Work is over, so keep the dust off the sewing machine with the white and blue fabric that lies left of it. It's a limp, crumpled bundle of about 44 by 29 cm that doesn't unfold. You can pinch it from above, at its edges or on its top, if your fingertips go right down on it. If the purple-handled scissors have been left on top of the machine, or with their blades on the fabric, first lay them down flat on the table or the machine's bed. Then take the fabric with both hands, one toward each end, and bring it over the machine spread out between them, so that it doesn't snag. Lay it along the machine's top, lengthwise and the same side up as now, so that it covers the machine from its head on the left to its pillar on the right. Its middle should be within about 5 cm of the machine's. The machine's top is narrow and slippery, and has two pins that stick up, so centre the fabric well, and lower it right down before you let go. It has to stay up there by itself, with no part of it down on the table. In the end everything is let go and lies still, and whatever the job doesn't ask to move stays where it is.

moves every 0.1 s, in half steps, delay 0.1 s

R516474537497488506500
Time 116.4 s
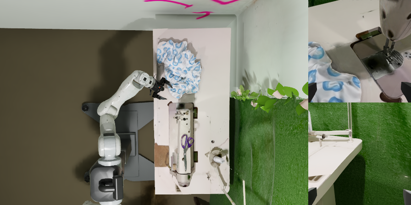C592 R506961024591526532533501406080e393935058 L531963250570559459450499413080e430938223

R534448575494476511500
R541434590490470512493
R537436588490472512493
R537436588490470512492
R539436590490470512500
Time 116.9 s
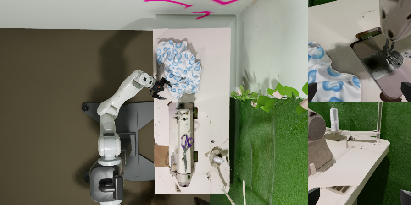C592 R514947044578539550553502415071e397932047 L531963250570559459450499413080e430938223

R543432591488470510494
R543430591488468510500
R543432591488468510495
R543432589488470510500
R543438593484468507495
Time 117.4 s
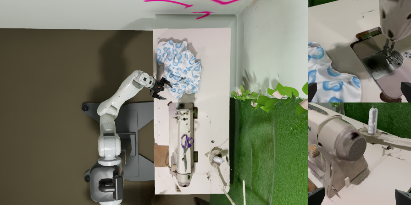C592 R524932067557551564572505431063e416924025 L531963250570559459450499413080e430938223

R545442593481468505500
R545452593477468504495e635380414
R547458591475468504500e634308420
R545474589467468504495
R554472585462470499500e685464524
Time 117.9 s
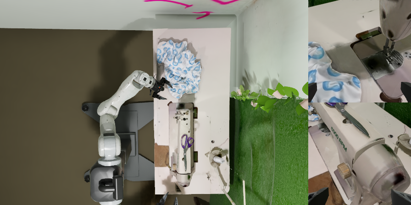C592 R532926090533566567587505452056e446906009 L531963250570559459450499413080e430938223

R564458619464462496500e713454550
R572452655458452497500e745402573
R580452679447444499495e770360606
R588452692438436497495e781326645
R591454699428432495494e777296683
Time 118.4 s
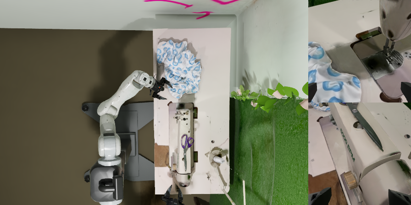C592 R538925107519570569594508467050e471899017 L531963250570559459450499413080e430938223

R593454697420432492500e756272720
R589456674421438488500e709268730
R584454647427448485500e653282728
R568454601444464482500e587326686
R541454568470480485500e533394622
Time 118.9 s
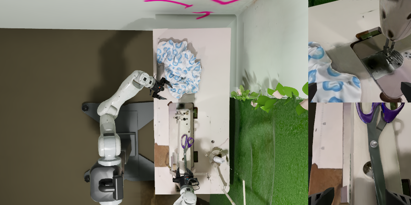C592 R551921136497591541600503502047e503877044 L531963250570559459450499413080e430938223

R515474533491492492500
R502494511
hold
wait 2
R502520513498500500495
R502538523498500500495
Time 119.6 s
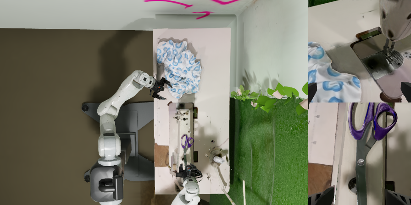C592 R554919140499593537600499505045e507867056 L531963250570559459450499413080e430938223

R499552530500498502494
R499554530
R497552530500498502495
R497548528e508512524
R498536522e505504519
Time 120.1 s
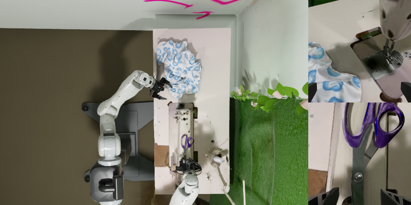C592 R554931148498593537600500506037e509872061 L531963250570559459450499413080e430938223

R500522512
R501508508
R499506504
hold
hold
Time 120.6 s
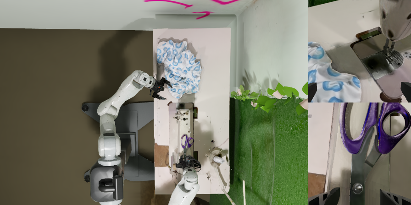C592 R554934149498593537600500506036e510873063 L531963250570559459450499413080e430938223

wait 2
R499514506
R496528511
R494530513
R494526511
R497518508
R497512506
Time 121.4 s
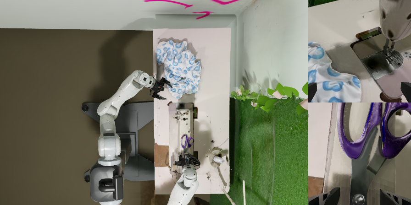C592 R554940152498593537600500506036e511875064 L531963250570559459450499413080e430938223

R499508504e499488506
R500506502e499484506
R502500498500500500463
R502500498500500500463
R498502498500500502478
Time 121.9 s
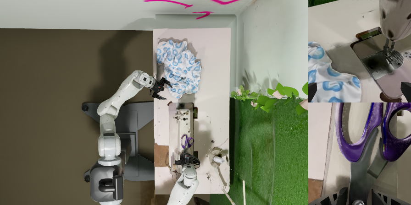C592 R554941152498593538600500506019e511874065 L531963250570559459450499413080e430938223

R498502500500500502481
R498502500500500500481
R498502500498500500481
hold
hold
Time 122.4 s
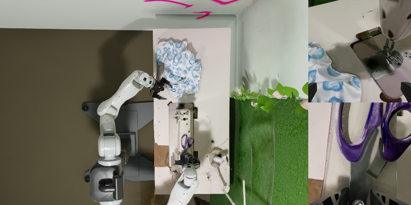C592 R554941152498593537600500506019e510874065 L531963250570559459450499413080e430938223

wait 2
R490482500
R480464500
R452466506502502500490
R434476507
R410506506502504498490
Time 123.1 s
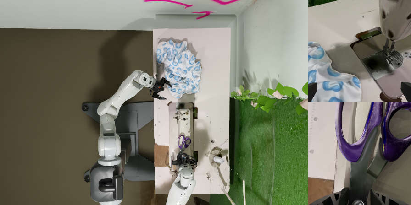C592 R544937153498593536600501504019e510873062 L531963250570559459450499413080e430938223

R401530507502508498490e490502462
R400548505502506500490e490488474
R413548499500506498490
R439558501
R457574503e504528501
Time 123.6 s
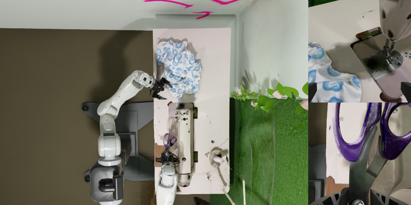C592 R522949154501593537600500499019e509876056 L531963250570559459450499413080e430938223

R475588502502502502490e505524509
R487590502
R491592505
R491594505500502500490
R491592505e506532523
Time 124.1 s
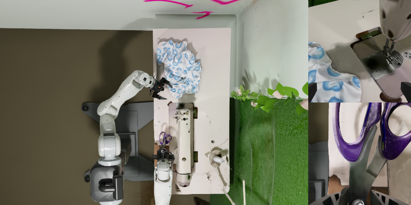C592 R517973154501593537600500498019e510886058 L531963250570559459450499413080e430938223

R491590505e506530525
R497574504
R497562506502502498490
R499544506
R499532504
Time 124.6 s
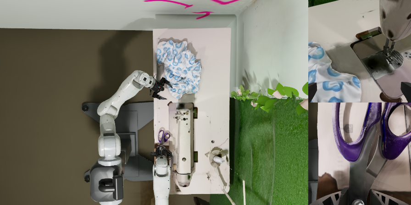C592 R515992154500593537600501497019e511893062 L531963250570559459450499413080e430938223

R505520505
R505516505e502500513
R505508505e502494511
R506504501
R506502499
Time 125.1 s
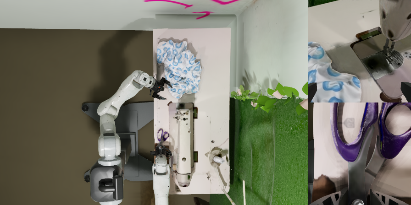C592 R515995155501593538600500497019e511895064 L531963250570559459450499413080e430938223

R506502499
R506502499
R506502499
R507502497
R505502497
R505502497
R504502499
R504502499
R505502497
R505502497
R504502499
R504502499
R505502497500502500505
R505502497
R504502499
R504500499
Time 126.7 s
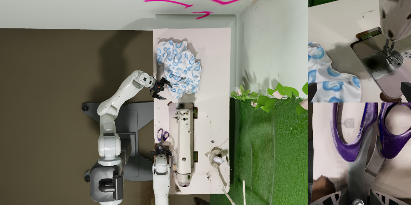C592 R515995155501593538600501497019e511895064 L531963250570559459450499413080e430938223

R504500499
R504500499498500500514
R504498499500500500509
R504488501500500498513
R502478500500500498507
R493456507502500500507
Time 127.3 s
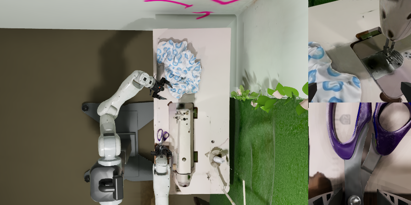C592 R516994154501593537600500496035e511894063 L531963250570559459450499413080e430938223

R492438513506500499500
R486424522513502498507
R479418525514502498506
R478414531521504498516
R481414537527504499513
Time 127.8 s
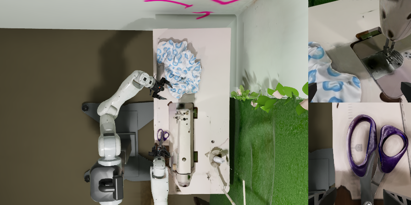C592 R512977159503589546600500493049e510890058 L531963250570559459450499413080e430938223

R487434530522504500510
R494454521516504499500
R496476511510500500500
R495490505
R497494504
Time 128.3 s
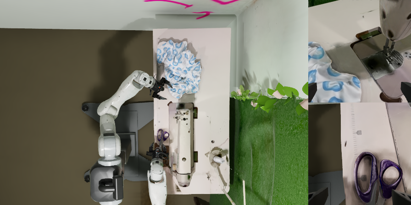C592 R510968163505583556600501491059e508889053 L531963250570559459450499413080e430938223

R497494506
R497494506
R497494506
R497494504
R498496502
hold
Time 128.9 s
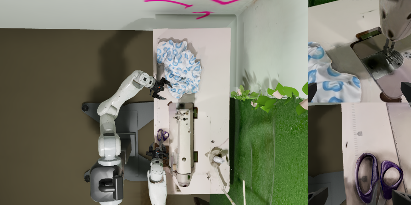C592 R510967163504582557600501492059e508889053 L531963250570559459450499413080e431936225

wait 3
L521506508517512509495
L540510515535524518495
L550506517541528521492e538422574
L548510515539526521495e540414570
L544516516541528523493
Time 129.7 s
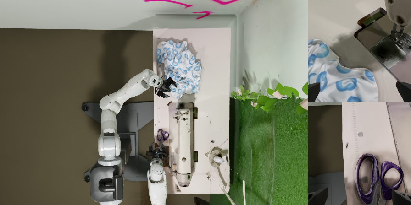C592 R510967164504582557600501492059e508889053 L540965254554577467435513425072e439926234

L546514516541528523495
L548508518539526521493
L548506518537526519495e577448513
L542502514532522516494e566462504
L534500514528516513500
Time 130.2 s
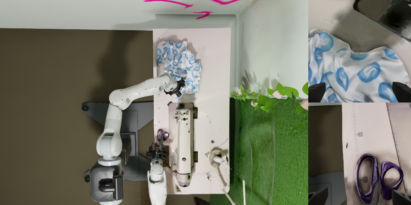C592 R510967164504582557600501492059e508889053 L550969258531594486417521449062e454912241

L525498506517512509500
L520500500509508506500
L510500502506504503500
L504500499e501488504
Le497488506
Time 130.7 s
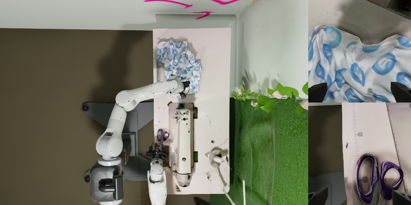C592 R510967164504582557600501492059e508889053 L554969259526596493412520456060e462911239

L499498504
hold
hold
L506528501500498498489
L512554500498498498489
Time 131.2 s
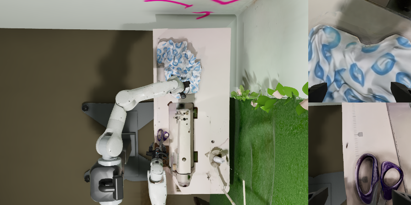C592 R510967164504582557600501492059e508889053 L555970260527596494413522456056e463911239

L511570496498500502494
L511566496
L513554494
L513548494
L511538496
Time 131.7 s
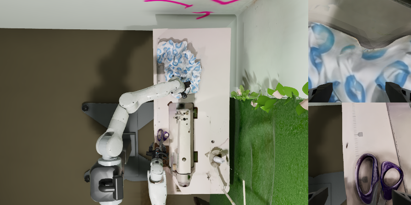C592 R510967164504582557600501492059e508889053 L558985259527596493413521456050e467915235

L509532495
L507522497
L505516497
L502510498500500500460
L498508498500500500460e499494504
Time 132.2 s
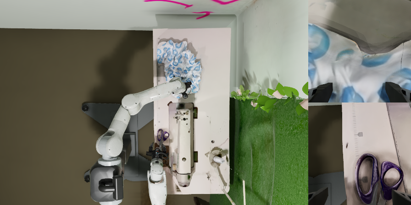C592 R510967164504582557600501492059e508889053 L560990259527596493413521455037e470917233

L498506498502500500463e497492506
L494506501502500502482
L496504501500500502482
L496504501500500502482
L496504499
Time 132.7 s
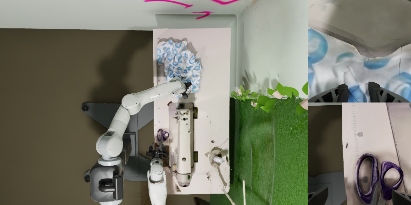C592 R510967164504582557600501492059e508889053 L560990259528596493413522455018e469916234

L496504499
hold
hold
L481494495500506500490
L465488490500512500490
L446488482502518500490
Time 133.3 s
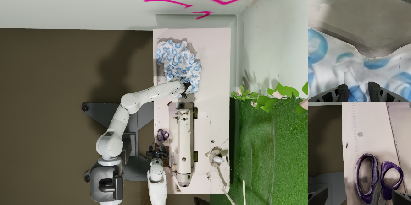C592 R510967164504582557600501492059e508889053 L556989257527596492411521459018e464914236

L437488477500522500490
L426494473500524500490
L422496472502524500490
L421498464502524500490
L424498458500524500490
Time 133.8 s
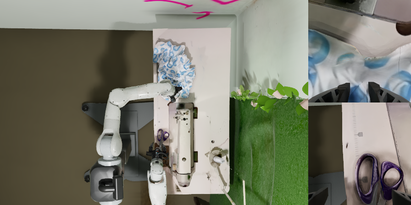C592 R510967164504582557600501492059e508889053 L538988250525596487405522477017e449902244

L425500450502522502490
L428502447502520502490
L433504440502520502490
L430508435501518506484
L446506428497514504487
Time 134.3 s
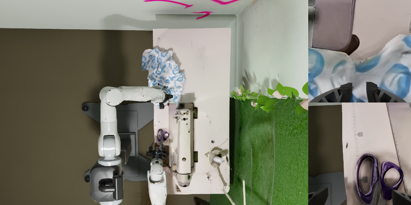C592 R510967164504582557600501492059e508889053 L522987238523596485403522493012e445878247

L459506422498512502488
L474506430498508500490
L484506438498506500490e507492497
L488508451496504501490e506500499
L493508470
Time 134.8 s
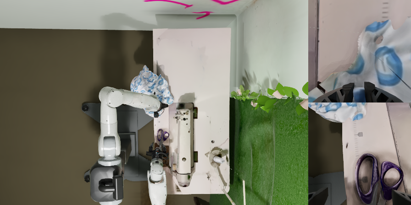C592 R510967164504582557600501492059e508889053 L516990224521596483402521499010e446872246

L498502486
L500500488
L501500492
L501498494
L503498494
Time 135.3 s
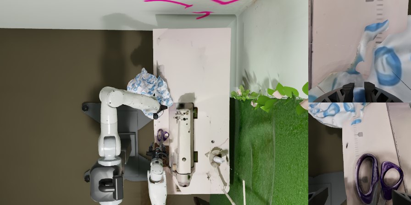C592 R510967164504582557600501492059e508889053 L515990223521596483402521499010e447872246

L503498494
L503498494
L501498494
L501500496
hold
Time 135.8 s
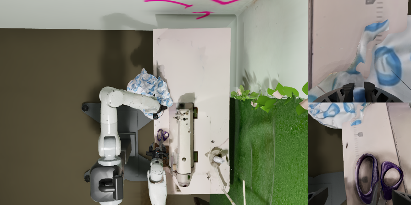C592 R510967164504582557600501492059e508889053 L515990222521596482402521499010e447872246

hold
hold
hold
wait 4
L505488505499496496490
L508478510499490494490
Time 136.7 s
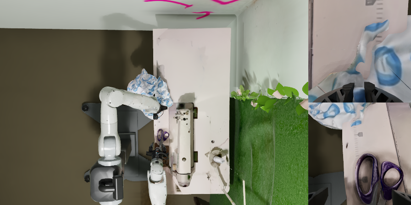C592 R510967164504582557600501492059e508889053 L516990222522596482403522497010e447871246

L509472516499486496490
L513472519499484496490
L517470521497482491490
L518468524497478491490
L518468527497474493490
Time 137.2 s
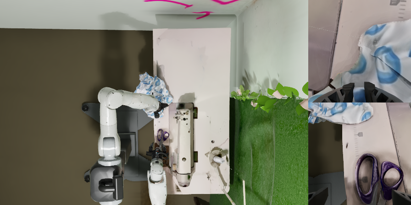C592 R510967164504582557600501492059e508889053 L518983226530594483405527481010e446864245

L519468528495472491490
L519468530496472489490
L519468530495472491490
L523468530495472491490
L527468533496472489490
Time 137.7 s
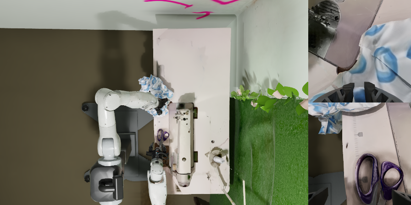C592 R510967164504582557600501492059e508889053 L523976232540591487416531456010e443860243

L527468533496472489490
L528468535495470491490
L530468536495472491490
L532466536494472489490
L532468536494472489490
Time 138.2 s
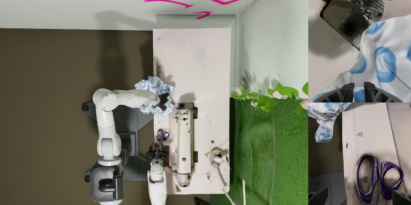C592 R510967164504582557600501492059e508889053 L529970239550587493433533434010e441859243

L530468538494472489490
L532470536494472489490
L534474536495472491490
L537476535494474491490
L541476534494476489490
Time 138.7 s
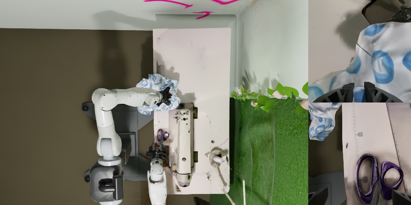C592 R510967164504582557600501492059e508889053 L536964248556583501454533418010e439862244

L545482534495476491490
L547484533493478493490
L549486533494478491490
L549486535494478491491
L548492529493478493491
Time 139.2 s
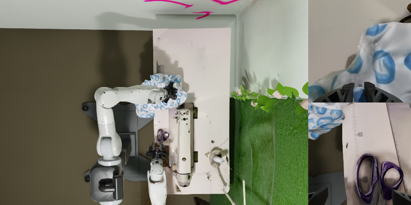C592 R510967164504582557600501492059e508889053 L546963256560580509474530408010e441871246

L548492529493478493491
L550496525494482491491
L550500525495484491490
L551506523495484493490
L551508519495484493490
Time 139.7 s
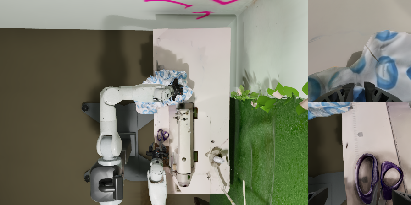C592 R510967164504582557600501492059e508889053 L557966262560578515490526404010e445888247

L552510517495486493491
L551514513493486495491
L549512513493486495491
L547512512495488495491
L537512511495490495491
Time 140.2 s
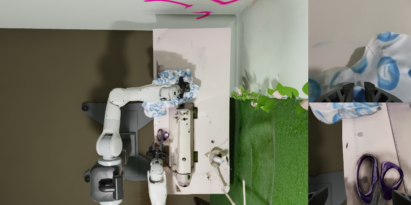C592 R510967164504582557600501492059e508889053 L568971266561577519502523403010e452905244

L531510508494492497491
L521506508498494498491
L516502503
L510498504
L506496501
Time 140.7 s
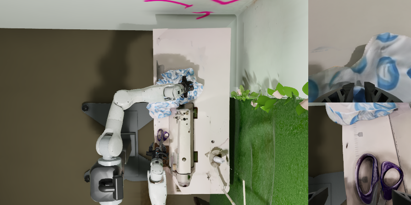C592 R510967164504582557600501492059e508889053 L573974267561576521507521402010e458911241

L502494500
L502496500
hold
L500496500
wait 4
L508508512500494500491
L519518522500488498491
L524522525500484498491
L524520525500484498491
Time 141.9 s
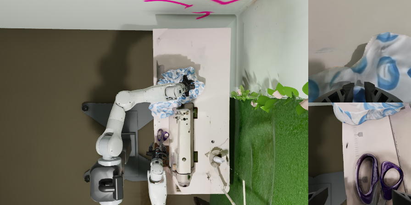C592 R510967164504582557600501492059e508889053 L575977270560576525514521403010e461914238

L522518522501486496491
L521518522503486496491
L519522520503486496491
L519520518501488496491
L517520517501488496490
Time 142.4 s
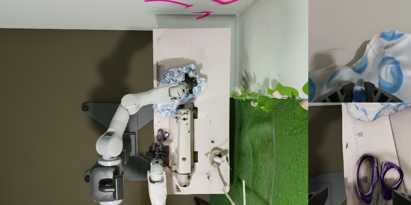C592 R510967164504582557600501492059e508889053 L580982276558574533526522406010e469918233

L517518519501488496490
L514518513499490496490
L512514512500492498490
L509514506500494500490
L506510501
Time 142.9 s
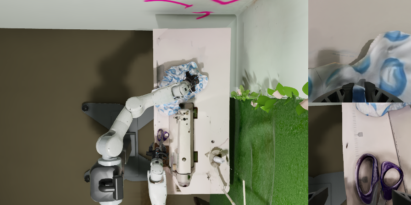C592 R510967164504582557600501492059e508889053 L583985281557572539535521409010e475920229

L502508498
L501506496
L501506494
L501506494
L501506494
L501504496
